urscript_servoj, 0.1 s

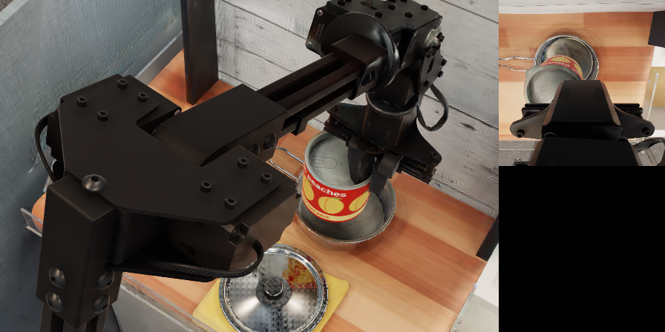R joints -2 24 2 0 67 -4, 349 -8 99, -3 0 -100, 4 -100 0, 7. Camera 2 -137 628, 45 33 -83, 59 -80 0
servoj([-0.0394, 0.4121, 0.0286, -0.0062, 1.1645, -0.0635])
rq_move(218)

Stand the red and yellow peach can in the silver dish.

servoj([-0.0496, 0.4243, 0.0130, -0.0236, 1.1582, -0.0784])
rq_move(255)
